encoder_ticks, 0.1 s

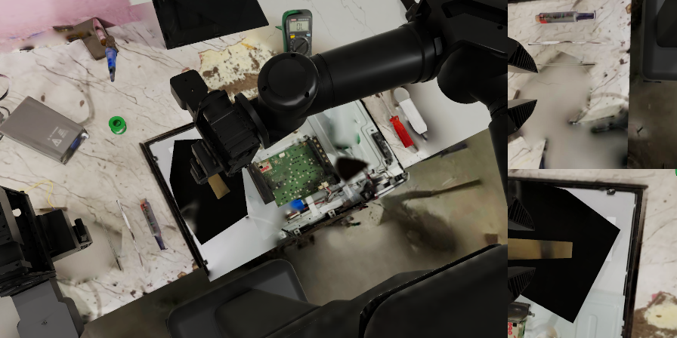R joints -94 -23 107 -105 -170 16 -71, 355 9 72, 1 0 -100, 16 -99 0, 40. L joints -91 79 -94 -123 -13 -44 -80, 307 282 129, 4 0 -100, -3 100 0, 29. Camera 206 134 713, 18 -30 -94, -40 -89 21
975,1790,3264,850,109,2229,1236,40,1013,2950,984,645,1895,1553,1136,29

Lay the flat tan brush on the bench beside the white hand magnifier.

981,1788,3268,844,116,2219,1239,41,1013,2950,984,645,1896,1552,1136,30
